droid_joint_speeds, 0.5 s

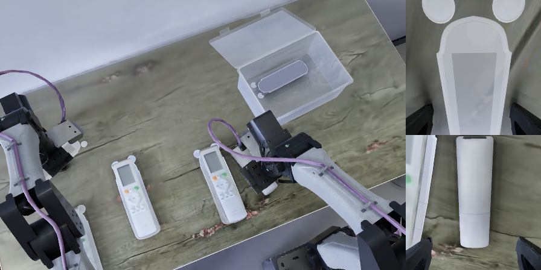R joints 10 79 44 -46 -1 -7, 238 -185 78, 15 5 -99, 28 -96 0, 73. L joints 7 144 118 -65 0 72, 474 289 13, -1 1 -100, -90 -43 1, 64. Camera 72 38 1047, 29 -12 -95, -37 -93 0

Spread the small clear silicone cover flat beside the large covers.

[0.02, 0.14, -0.20, 0.33, 0.02, 0.03, 0.30, 0.00, -0.01, -0.02, 0.01, 0.00, 0.01, 0.41]
